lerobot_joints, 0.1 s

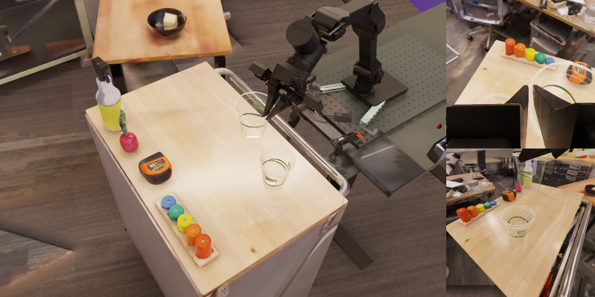R joints 16 118 128 -49 1 -7, 541 150 243, 76 20 -62, 33 -94 10, 3. Camera 984 669 920, -34 -55 -76, -85 52 0
{"j1.pos": 15.7, "j2.pos": 117.6, "j3.pos": 127.8, "j4.pos": -48.8, "j5.pos": 0.8, "j6.pos": -6.9, "grip.pos": 4}

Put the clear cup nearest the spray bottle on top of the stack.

{"j1.pos": 17.4, "j2.pos": 116.8, "j3.pos": 126.2, "j4.pos": -47.7, "j5.pos": 0.8, "j6.pos": -7.2, "grip.pos": 0}
